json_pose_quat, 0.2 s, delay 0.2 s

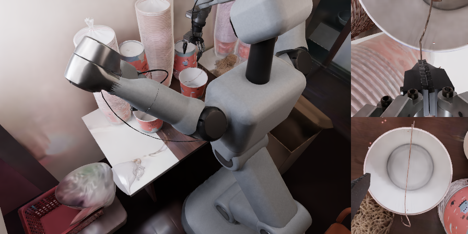R 473 -144 273, -5 25 -97, 99 16 -1, 91. L 449 248 168, 43 0 -90, -84 38 -40, 1. Camera -283 525 1088, 48 -36 -80, -61 -79 -1
{"right": {"position": [0.473, -0.144, 0.273], "rotation": [0.100, -0.642, -0.756, -0.079], "gripper": 0.091}, "left": {"position": [0.449, 0.248, 0.168], "rotation": [0.181, -0.544, 0.810, -0.123], "gripper": 0.001}}

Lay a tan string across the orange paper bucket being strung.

{"left": {"position": [0.450, 0.252, 0.156], "rotation": [0.181, -0.545, 0.810, -0.122], "gripper": 0.000}}
